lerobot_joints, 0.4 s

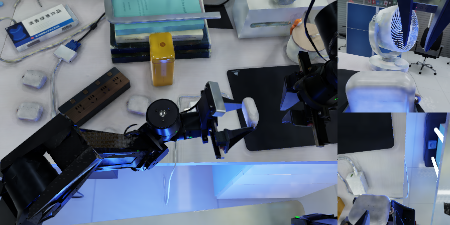R joints 3 78 88 -93 -10 100, 227 -260 210, 6 16 -99, -99 12 -4, 24. L joints -54 128 67 70 35 -11, 255 -209 145, 3 -99 10, -99 -1 16, 59. Camera 21 -2 688, 43 -7 -90, -11 -99 3
{"right_j1.pos": 2.7, "right_j2.pos": 77.7, "right_j3.pos": 87.7, "right_j4.pos": -93.3, "right_j5.pos": -10.1, "right_j6.pos": 99.7, "right_grip.pos": 27, "left_j1.pos": -53.5, "left_j2.pos": 128.3, "left_j3.pos": 67.4, "left_j4.pos": 69.5, "left_j5.pos": 35.0, "left_j6.pos": -11.3, "left_grip.pos": 67}

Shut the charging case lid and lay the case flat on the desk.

{"right_j1.pos": -2.5, "right_j2.pos": 76.0, "right_j3.pos": 83.2, "right_j4.pos": -94.5, "right_j5.pos": -10.7, "right_j6.pos": 92.9, "right_grip.pos": 26, "left_j1.pos": -52.3, "left_j2.pos": 124.4, "left_j3.pos": 76.3, "left_j4.pos": 38.2, "left_j5.pos": 28.6, "left_j6.pos": -11.7, "left_grip.pos": 22}
